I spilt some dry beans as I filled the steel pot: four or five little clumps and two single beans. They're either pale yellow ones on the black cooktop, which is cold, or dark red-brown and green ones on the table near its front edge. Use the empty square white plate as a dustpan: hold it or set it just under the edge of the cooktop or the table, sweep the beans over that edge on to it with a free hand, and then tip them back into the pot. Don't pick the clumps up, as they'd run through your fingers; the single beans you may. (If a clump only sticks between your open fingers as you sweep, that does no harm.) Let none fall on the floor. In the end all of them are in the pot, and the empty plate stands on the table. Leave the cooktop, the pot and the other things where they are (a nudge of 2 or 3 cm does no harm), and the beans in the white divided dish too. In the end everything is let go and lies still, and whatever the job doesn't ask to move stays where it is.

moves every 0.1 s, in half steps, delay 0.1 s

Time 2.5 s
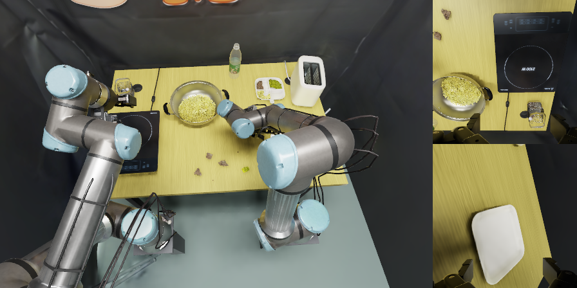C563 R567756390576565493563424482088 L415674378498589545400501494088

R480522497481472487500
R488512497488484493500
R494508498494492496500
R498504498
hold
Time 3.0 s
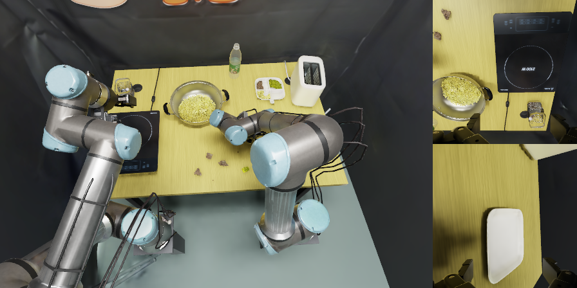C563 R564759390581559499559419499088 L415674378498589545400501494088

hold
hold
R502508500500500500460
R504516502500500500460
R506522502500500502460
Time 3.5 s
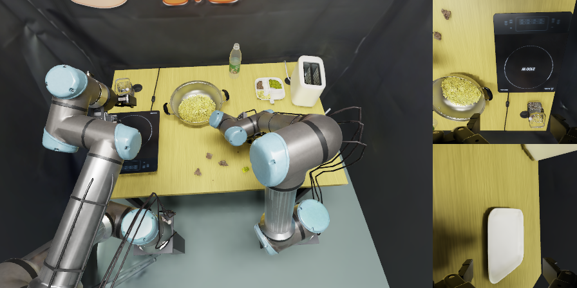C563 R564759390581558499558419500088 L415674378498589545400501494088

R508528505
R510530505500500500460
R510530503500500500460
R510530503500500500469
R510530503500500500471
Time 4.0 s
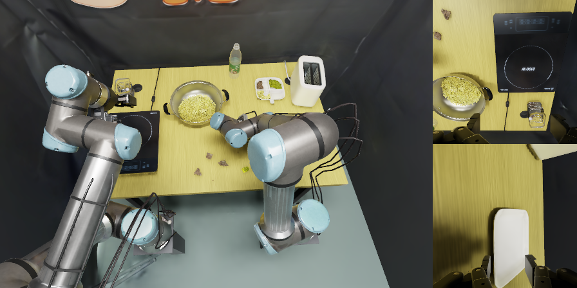C563 R564763390581558500558419500046 L415674378498589545400501494088

R508530503500500500474
R508528505502500500484
R508526505
R508524505
R508520503
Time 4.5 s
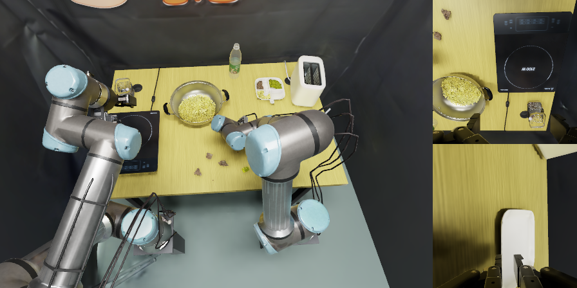C563 R565768391581558500558419500019 L415674378498589545400501494088

R506518502
R504514502
R504514502
R502512500
R502512500
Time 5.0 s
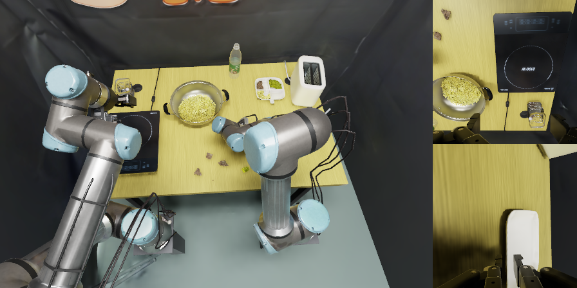C563 R566770391581558500558419500018 L415674378498589545400501494088

R502510500
R502508500
R502506500
R502504502
R502504502
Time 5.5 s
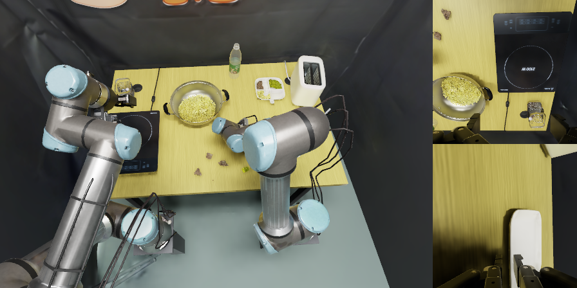C563 R566772391581558500558419500018 L415674378498589545400501494088

hold
R502504502
hold
R502504500
R500504500
R500504500
R500506500
R500500500
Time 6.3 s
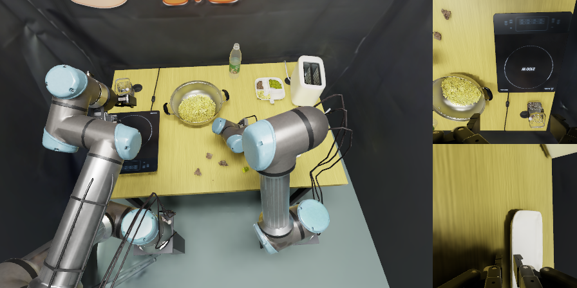C563 R566773391581558501558419500018 L415674378498589545400501494088

hold
R500498500
R500496498
hold
hold
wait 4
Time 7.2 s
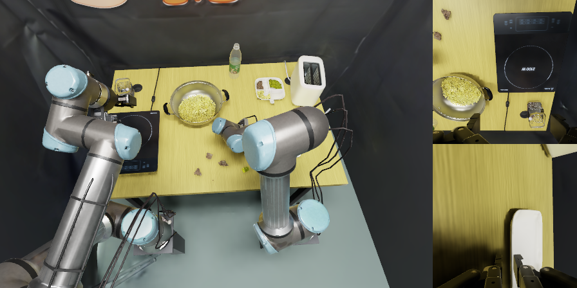C563 R566772391581558500558419500018 L415674378498589545400501494088

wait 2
R506500502500498500500
R510500503
R516500501
R520500501
R522500500
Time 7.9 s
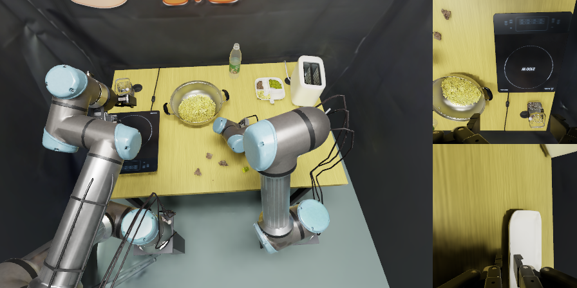C563 R567772391581559501559419500018 L415674378498589545400501494088

R524502500
R518502501500498500482
R514502501500498500482
R508500501500498500482
hold
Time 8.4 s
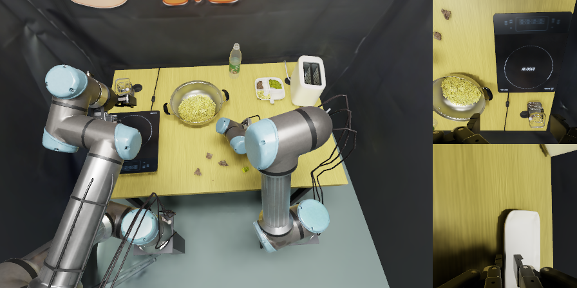C563 R570772391581559501559419500015 L415674378498589545400501494088

R502500500500500498489
hold
hold
hold
hold
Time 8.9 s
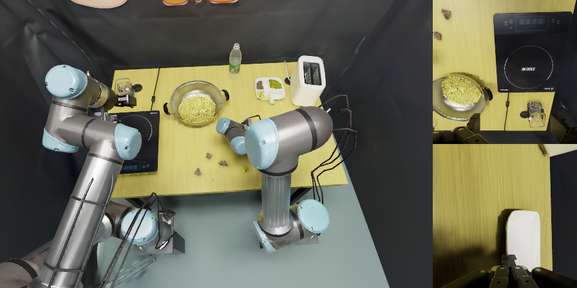C563 R571772391581558501558419500002 L415674378498589545400501494088

hold
hold
hold
R498468500
R500436500
R500436500
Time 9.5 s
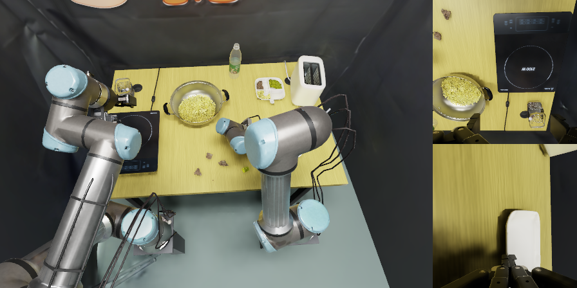C563 R571771391582558501558418501002 L415674378498589545400501494088

R500448500
R500466500
R500482500
R500490500
R500494500
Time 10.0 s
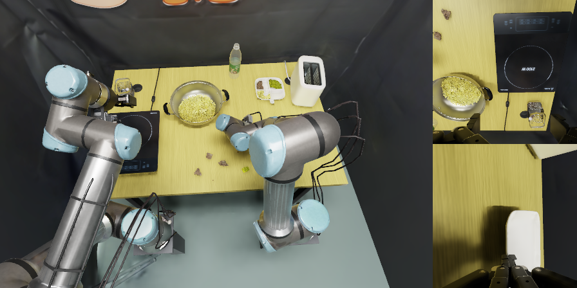C563 R571765391582558501558418500002 L415674378498589545400501494088

hold
hold
hold
hold
hold
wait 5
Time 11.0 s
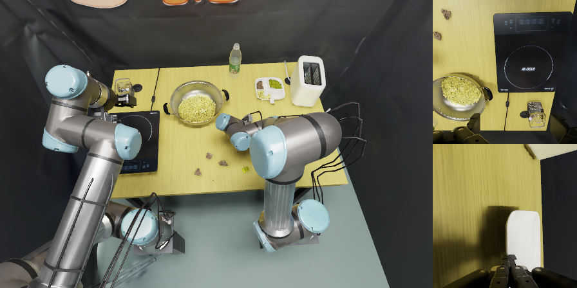C563 R571764391581558501558419500003 L415674378498589545400501494088

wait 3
R490500493500494500498 L508506501
R483498485500490500498 L516514501
R473498478500484500498 L524520500498500500500
R466496474500482500498 L528524500
R464494471500480498498 L532526500496500500500
R466494474500482498498 L530524500
R466494474500480498498 L530524500496500500494
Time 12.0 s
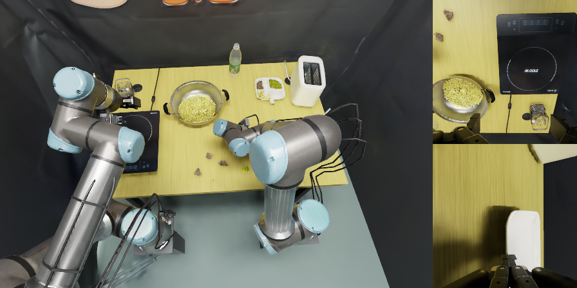C563 R567764388581558507557418505003 L418677378498590544400501494088

R464494473502480498498 L530526500496500500494
R464494473502480500498 L530526500496500500494
R462494471502478500498 L532528500
R462494471502478500498 L532528500496500500500
R464494473500480498498 L530526500
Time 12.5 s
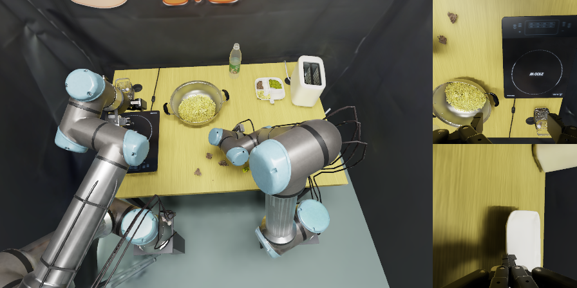C563 R562764383581557515556418511003 L423681378498591542400501494082

R468494474500482498498 L532526500496500500500
R472494474500482500498 L534528500
R474494474500482500498 L536528500494500500500
R476496474502480500498 L536530500
R476496474502480500498 L536530500
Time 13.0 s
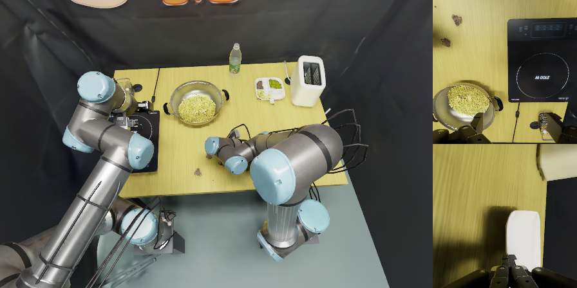C563 R557763379579557523554418516003 L428685378499591541400501494082

R476496474502480500498 L536532500494500502493
R476494474502480500498 L538534501494500502493
R476494474500480500498 L538534501494500502493
R476494474500480500498 L538534501
R476494474500482500498 L536532500
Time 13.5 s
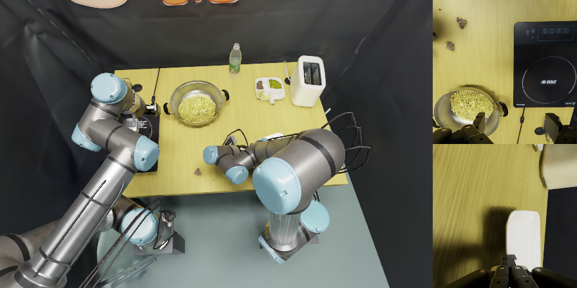C563 R554763375577556531552417522003 L433689378499592538400501494076

R476496474500482500498 L536532500496500500500
R476496474500482500498 L538532501
R476496474502480502498 L538532501494500500500
R476496474502480502498 L540534501
R476494474502480502498 L538532501
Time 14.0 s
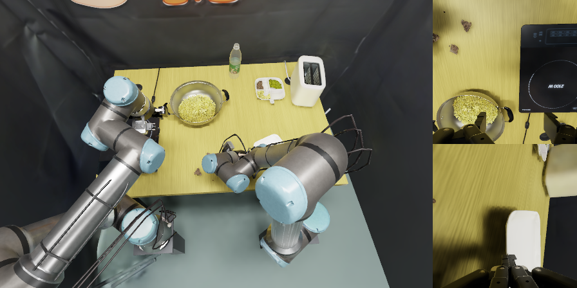C563 R551763371573556538550417527003 L439694378499593536400501494075

R478494472500480500498 L538532501494500500493
R480494473500480500498 L538532501496500500493
R480496473500480500498 L538532501494500500493
R482496473500480500498 L538534501
R482496473502480500498 L538532501
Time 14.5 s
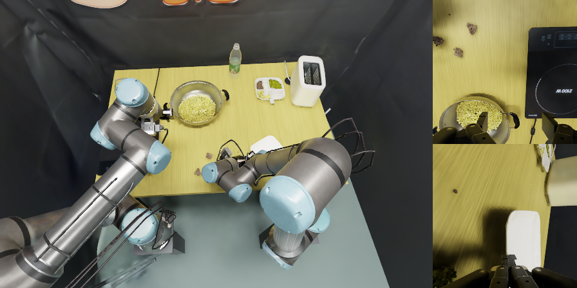C563 R548762367569557545547417532003 L445698379499594534400501494069

R482496473502480500498 L538532501496500500500
R482496473502480500498 L538532501
R482496473500480502498 L538532501496500500500
R482496473500478502498 L538534501494500500500
R482496473500480502498 L538532501
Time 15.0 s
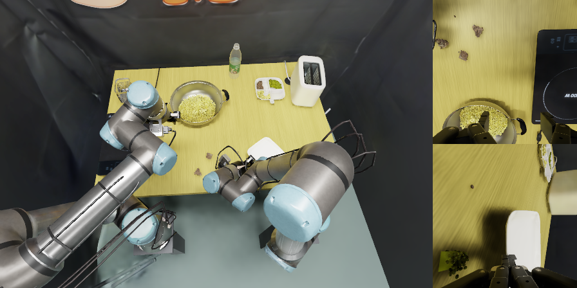C563 R545762363564556552543417536003 L450703379499595532400501494068

R482496473500480500498 L538532501494500500494
R482496473500480500498 L538532501494500500494
R482496473500480500498 L540532501496500500494
R482496473502478500498 L540534501496500500490
R482496473502480500498 L538532501
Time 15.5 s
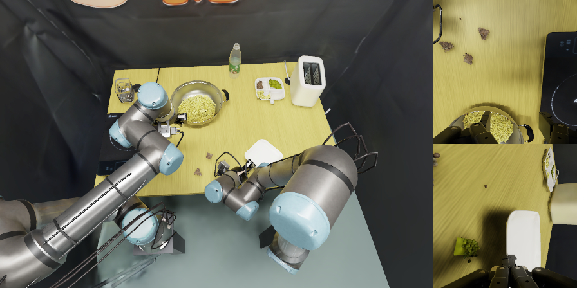C563 R543762358558557559539418541003 L456708379499596529400501494063

R480496469502478500498 L538532501496500500500
R480496467500476502498 L538532501
R481496463500474502498 L538532499494500500500
R481496461500472502498 L538532499
R481496461500472500498 L538532499
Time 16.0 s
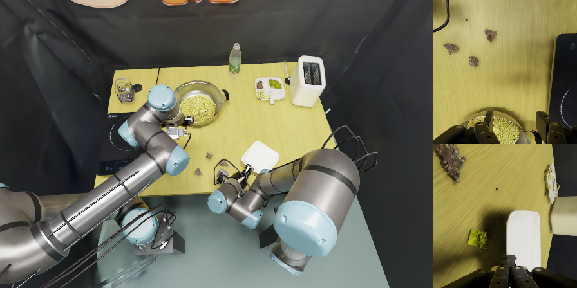C563 R540762354551556565534417545003 L461712379499596527400501494058

R481496461500472500498 L538532501494500500500
R479496460500472500498 L538532501
R479496458500472500498 L538534501
R479496458500472502498 L540534501494500500500
R481496459500472502498 L538532501
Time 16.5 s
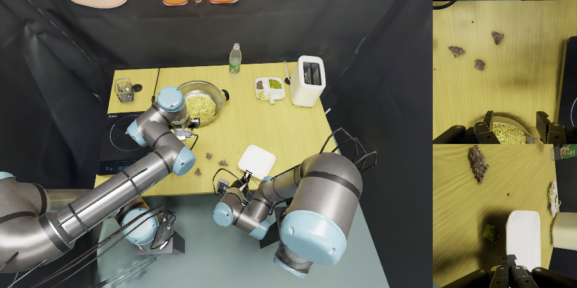C563 R537762347541557572527418550003 L467717379499597525400501494058

R481496461500472502498 L538532499494500500494
R483498461500474502498 L538532499494500500494
R483498461502474500498 L538532499494500500494
R483498459500476500498 L538532501
R485498459500476500498 L538532501
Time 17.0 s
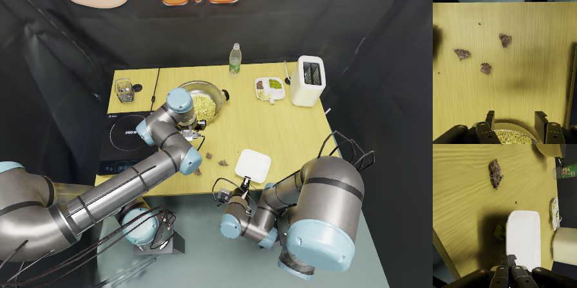C563 R535761341530557577520418553003 L473722379499598522400501494053

R485498461500476500498 L538532501496500500500
R483498461500476500498 L538532501
R483498459500476502498 L538532499496500500500
R483500459500476500498 L540534499494500500500
R485500461500478500498 L538532499
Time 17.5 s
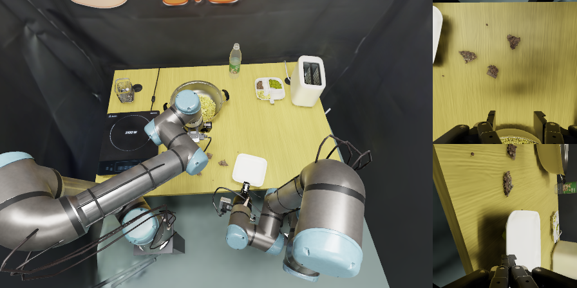C563 R533761335521557580513418555003 L478726379500598520400501494052

R485500461500478500498 L538532499494500502493
R485500461500480500498 L538530501496500500493
R485500459500482500498 L540530501496500500493
R485500459500482500498 L540530501
R485500459500484502498 L540530501496500500500
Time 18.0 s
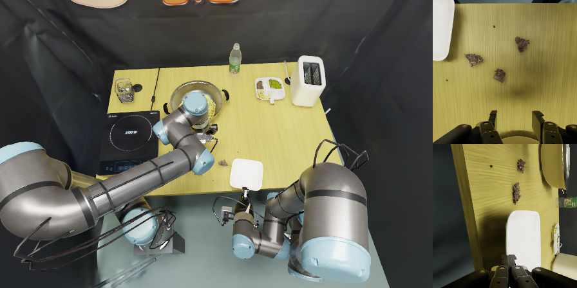C563 R530761329512557581507418556003 L484731379499598518400500494047

R485498459500484502498 L540530501
R485498459500484502498 L540530501494500500500
R485498459500484502498 L540530501
R483500459500484500498 L540530501
R485500461500484500498 L540530501496500500500
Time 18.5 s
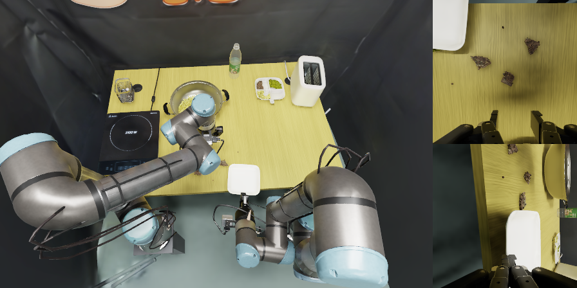C563 R528761323505557582502418557003 L489736379499599515400500494045

R483500459500486500498 L540530501496500500494
R483498459500488502498 L540530501494500500494
R481498459500490502498 L540530501494500500494
R481498457500490502498 L540530501
R481498459500490502498 L538530501
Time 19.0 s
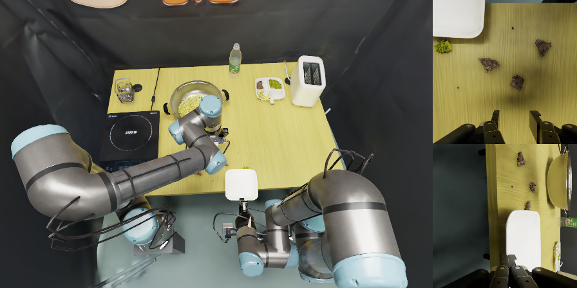C563 R526762317499557582498418557003 L495741379499599513400500493040

R481500457500492502498 L540530501496500500500
R483500457500492502498 L540530501
R483500457500492502498 L540530501496500500500
R483500457500492500498 L540530501494500500500
R483500457500492500498 L540530501
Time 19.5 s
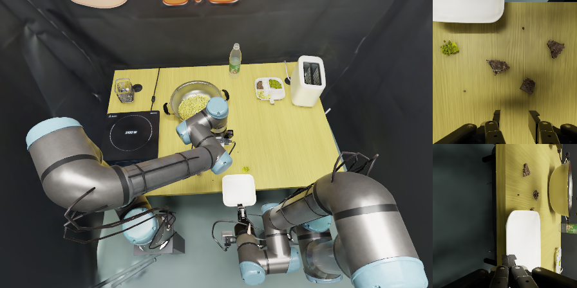C563 R524762311496557582496418557003 L501745380499599511400500493039

R481500457500494500498 L536528500496500500493
R481500455 L534526502496500500493
R481500453 L532524502496500500493
R481500453 L530522502
R481500451 L530522500
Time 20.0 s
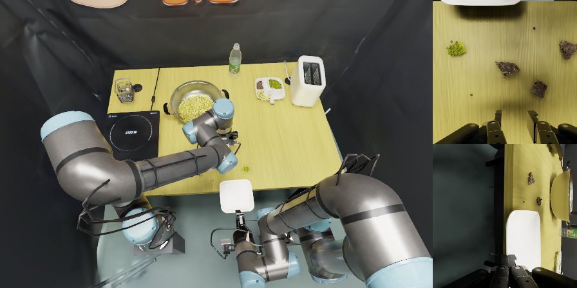C563 R522762304494557582494418557003 L506749380499600509400500493034

R481500451 L528522500496500498500
R481500451 L528522500
R485500461 L522516500
R488502467 L526518500
R490504473 L530522500496500500500
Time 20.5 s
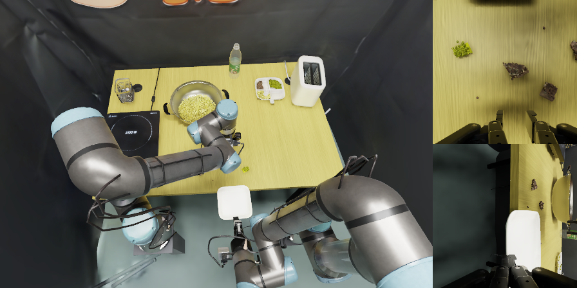C563 R519762298493557582494418557003 L510753380500600507400500493032

R492504477 L534526500
R491506479 L538528501
R491506479 L538530501496500500500
R493508483 L538530501496500500493
R493512485 L540530501494500500493
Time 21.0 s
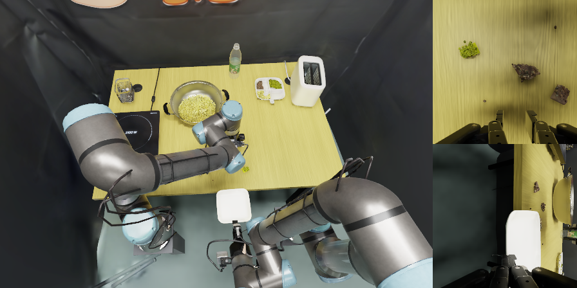C563 R518763294493557582494418557003 L514756380500600505400500493032

R495514490 L540530501494500500493
R495516490 L540530501
R495518492500498502498 L540530501
R496514494 L530524500
R496518496 L526520500
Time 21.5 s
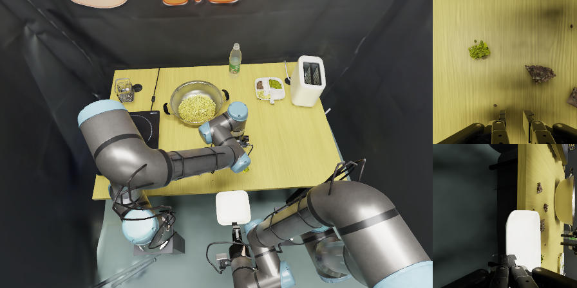C563 R518765293493557582494418557003 L520761380500600503400500493025

R498522496 L522516500498500500500
R498526498 L520514499
R498528498 L518512501
R498528498 L516512501
R500528500 L516512501498500500500
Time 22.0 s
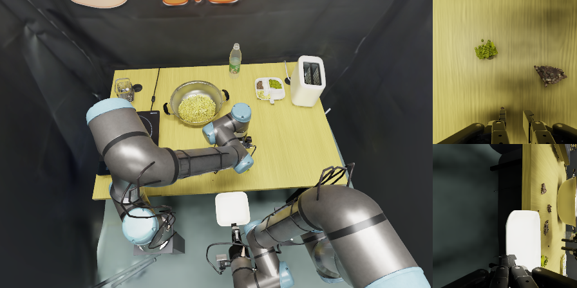C563 R518769293493557582494418557003 L523763380500600502400500493025

R500526500 L514510501
R500522500 L514510499
R500520500 L512508499
R500518498 L512508499
R498516498 L510506499498500500500
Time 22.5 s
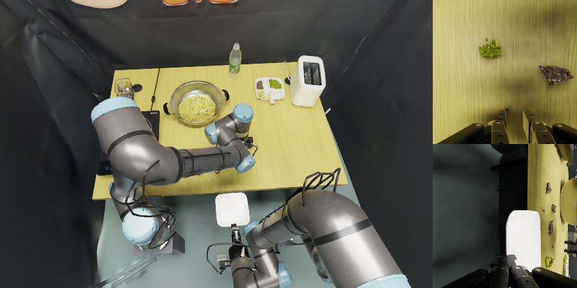C563 R518773293493557582494418557003 L525765380500600501400500493025

R498514498 L510506501
R498514498 L508506501
R498512498 L508506501
R498510500 L506506500
R498510500 L506504500
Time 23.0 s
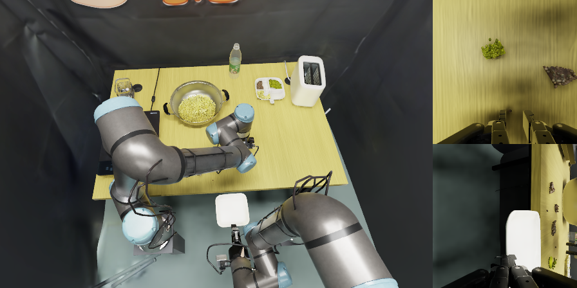C563 R518775293493557582494418556003 L526766380500600501400500493025

R500508500 L506504500
R500508500 L506504498
R500508500 L506504498
R500508500 L506504498
R498508500 L506504500
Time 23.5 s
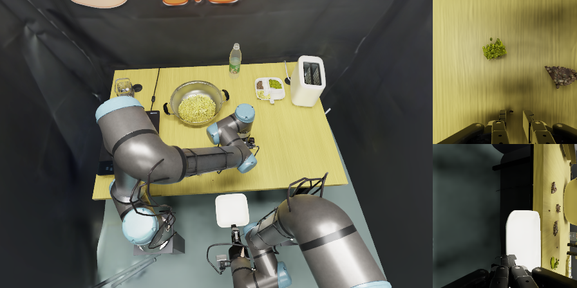C563 R518776293492557582494418557003 L526766380500600500400500493025

R498508500 L506502500
R498508500 L506502500
R498508498 L506502500
R500508498 L506504498498500500500
R500506498 L506502498
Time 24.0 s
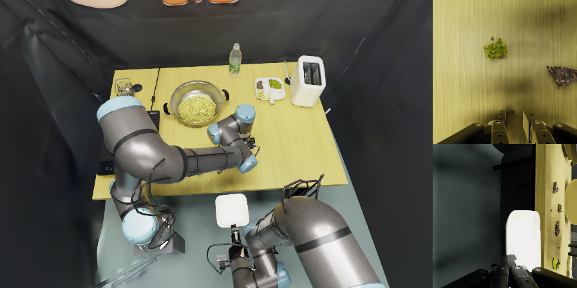C563 R518778293493557582494418556003 L527767380500600500400500493025

R498504498 L504502500
hold
hold
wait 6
L498508500
L498516502
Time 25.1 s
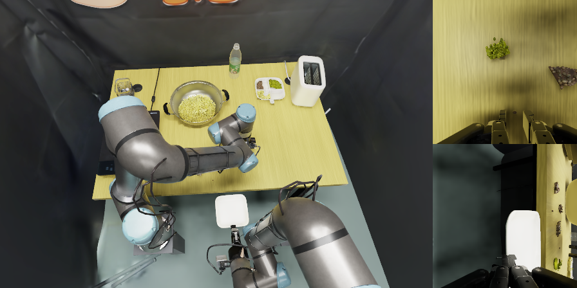C563 R517778292492557582494418557003 L528767380500600499400500493025

L496522502
L496526502
L496526502
L496524502
L496522502
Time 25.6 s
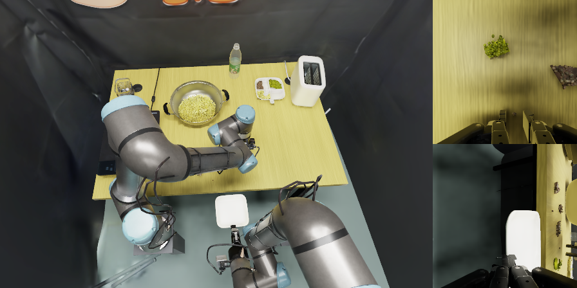C563 R517778292492557582494418557003 L527770381500600499400500493025

L496520502
L496518502
L498516502
L498514502
L498514500
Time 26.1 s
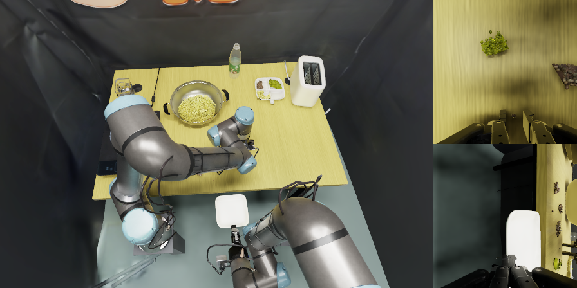C563 R517778292492557582494418557003 L527773381500600499400500493025

L498512500
L500510500
L500508500
L500506500
L500506500
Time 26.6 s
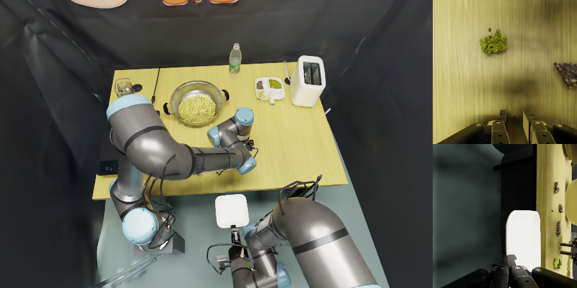C563 R518778292492557582494418557003 L527774381500600499400500493025

L500506498
L498506498
L498506498
L500504498
L500504500
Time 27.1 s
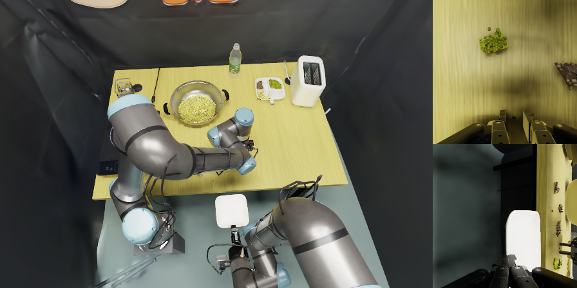C563 R518778292492557582494418557003 L527775381500600499400500493025

L500504500
L500504500
L500504500
L500504500
L500500500
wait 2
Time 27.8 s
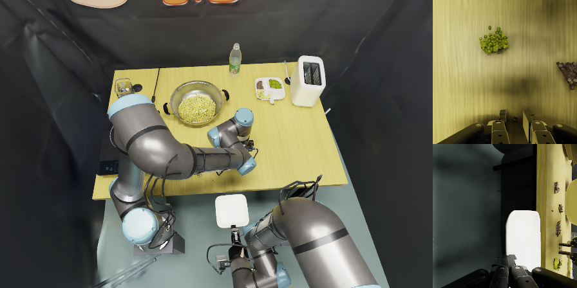C563 R518778292492557582494418557003 L527775381500600500400500493025

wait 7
L498498498
L498498498500500500475
L498498498500500500475
L498498498500500500475
hold
L496498498500500500485
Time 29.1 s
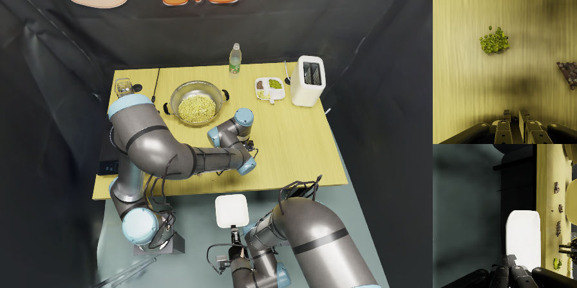C563 R518778292492557582494418557003 L527775381500600500400500493010

L500492498
L500492498
L500492498
L502494500
L502494500
L502496500
hold
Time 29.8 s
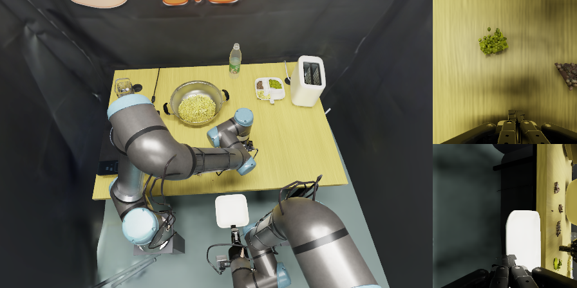C563 R518778292492557582494418557003 L527775381500600500400500493004

L502478500
L502458500
L500460500
L500470500
L500482500
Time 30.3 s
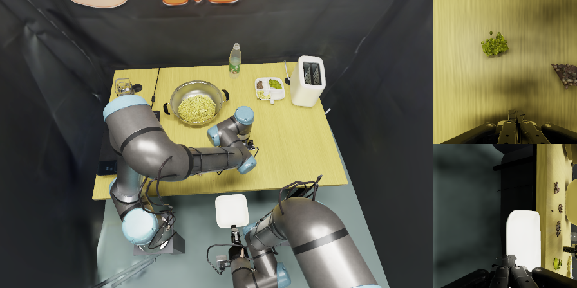C563 R518778292492557582494418557003 L527771381500600500400500493004

L500492502
hold
hold
L500490498
L498482494
L497478486
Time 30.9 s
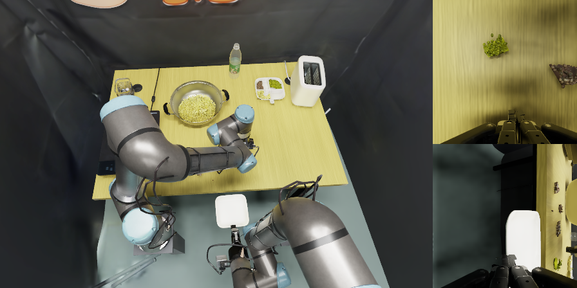C563 R518778292492557582494418557003 L527769381500600500400500493004

L498480478
L496486468
L495492460
L495498454
L495500452
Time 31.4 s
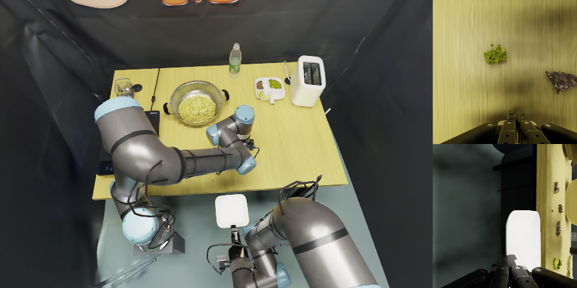C563 R518778292492557582494418557003 L527766378500600500400500493004

L495502450
L495502450
L495502450
L495502460
L495502460
